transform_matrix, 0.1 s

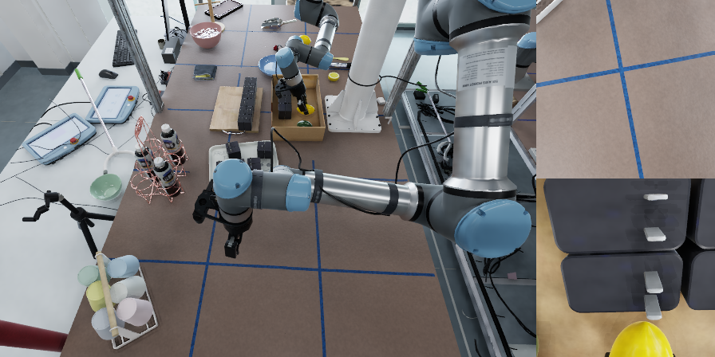R 227 11 40, -40 2 -92, -5 -100 0, 49. L 468 798 255, 4 -3 -100, -20 -98 2, 88. Camera 373 1117 1008, 2 -57 -82, -100 -4 0
right matrix: 0.914 -0.052 -0.403 0.227 -0.047 -0.999 0.023 0.011 -0.403 -0.002 -0.915 0.040; gripper: 0.049
left matrix: 0.978 -0.204 0.040 0.468 -0.203 -0.979 -0.032 0.798 0.046 0.024 -0.999 0.255; gripper: 0.088

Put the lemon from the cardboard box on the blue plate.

right matrix: 0.924 -0.069 -0.375 0.239 -0.063 -0.998 0.028 -0.015 -0.376 -0.003 -0.927 0.103; gripper: 0.009
